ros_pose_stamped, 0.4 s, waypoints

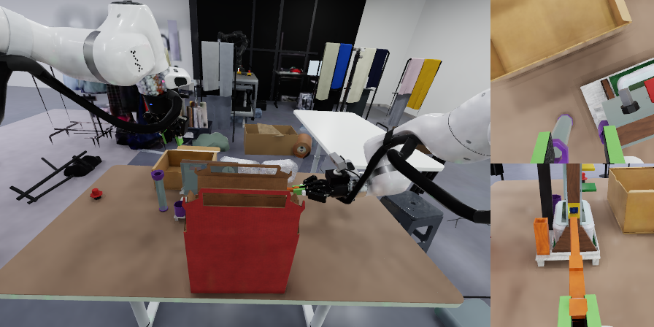R 574 -190 101, -1 99 -17, 100 1 0, 12. L 597 226 258, 27 -7 -96, -28 -96 -1, 41. Camera -19 17 532, 87 -3 -49, -1 -100 6
right_pose: {position: {x: 0.5743, y: -0.1903, z: 0.1014}, orientation: {x: -0.539, y: -0.542, z: -0.455, w: 0.458}}
right_gripper: {position: 0.0119}
left_pose: {position: {x: 0.5973, y: 0.2260, z: 0.2584}, orientation: {x: 0.980, y: -0.142, z: 0.140, w: 0.016}}
left_gripper: {position: 0.0409}

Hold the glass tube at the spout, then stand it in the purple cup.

right_pose: {position: {x: 0.5746, y: -0.1628, z: 0.1000}, orientation: {x: -0.544, y: -0.545, z: -0.450, w: 0.453}}
right_gripper: {position: 0.0000}
left_pose: {position: {x: 0.5815, y: 0.2710, z: 0.2414}, orientation: {x: 0.932, y: -0.262, z: 0.226, w: 0.110}}
left_gripper: {position: 0.0400}
